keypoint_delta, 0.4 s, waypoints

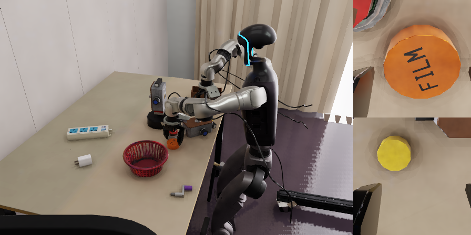R 134 659 1236, 1 100 3, -92 2 -38, 59. L -18 725 1032, 0 100 0, 74 0 -67, 68. Camera 756, 0 51 86, 100 0 0

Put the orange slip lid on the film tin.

R500500500504500502496500498 L499514500499500503506501497
